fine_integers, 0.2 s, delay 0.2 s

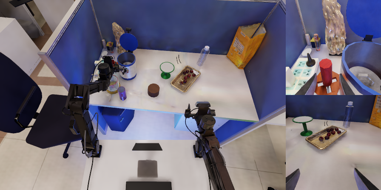R 243 -298 123, 97 -4 -25, -3 -100 5, 88. L 554 235 159, 97 -7 -23, -8 -100 0, 38. Camera -172 12 916, 52 1 -85, 1 -100 -1
24270,-29839,12287,24412,113,18867,8780,55389,23457,15943,24244,-923,19210,3756

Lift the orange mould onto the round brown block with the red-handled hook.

24271,-29841,12291,24411,112,18868,8780,56160,23704,16291,24200,-560,19422,366
